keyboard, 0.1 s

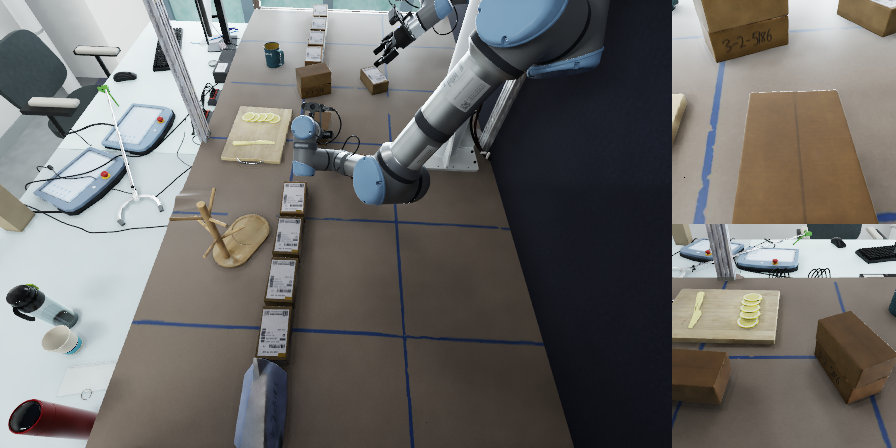R 165 758 1335, -72 69 3, 5 0 100, 88. L -63 944 1095, 10 71 70, 99 0 -13, 79. Camera 1003, 1 82 57, 100 -1 0

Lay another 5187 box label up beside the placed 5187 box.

R> x1 L> x40
